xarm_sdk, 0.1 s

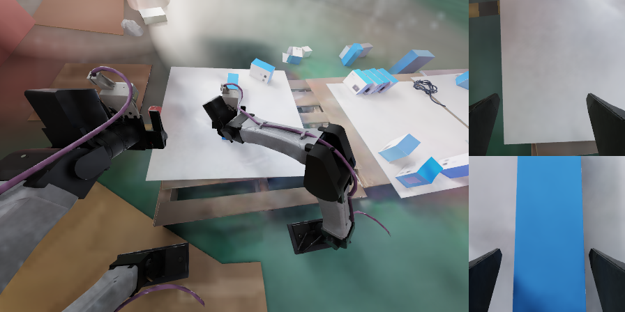R 506 -9 64, 83 -18 -53, -20 -98 3, 86. L 378 261 187, 79 -11 -60, -14 -99 0, 87. Camera 113 57 557, 39 -12 -91, -14 -99 7
right.set_servo_cartesian([505.9, -8.9, 64.3, 177.2, -57.7, -9.1])
right.set_gripper_position(841)
left.set_servo_cartesian([377.9, 260.6, 187.1, -180.0, -52.9, -8.2])
left.set_gripper_position(848)

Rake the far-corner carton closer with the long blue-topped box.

right.set_servo_cartesian([516.7, -12.6, 54.3, 178.8, -57.4, -10.1])
right.set_gripper_position(850)
left.set_servo_cartesian([378.0, 260.3, 187.1, -179.8, -52.9, -8.2])
left.set_gripper_position(850)
